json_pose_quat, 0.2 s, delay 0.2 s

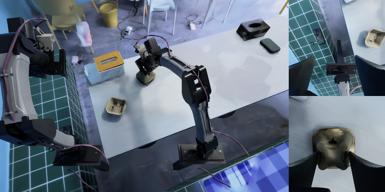R 475 -33 73, 41 40 -82, 68 -73 -2, 66. L 270 357 309, 44 1 -90, 4 -100 0, 87. Camera -142 -7 858, 49 -2 -87, -1 -100 1
{"right": {"position": [0.475, -0.033, 0.073], "rotation": [0.118, -0.889, -0.347, -0.274], "gripper": 0.066}, "left": {"position": [0.270, 0.357, 0.309], "rotation": [0.003, -0.974, -0.018, -0.224], "gripper": 0.087}}

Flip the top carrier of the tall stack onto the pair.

{"right": {"position": [0.477, -0.031, 0.085], "rotation": [0.118, -0.890, -0.347, -0.273], "gripper": 0.050}, "left": {"position": [0.269, 0.336, 0.299], "rotation": [-0.032, -0.963, 0.016, -0.266], "gripper": 0.079}}
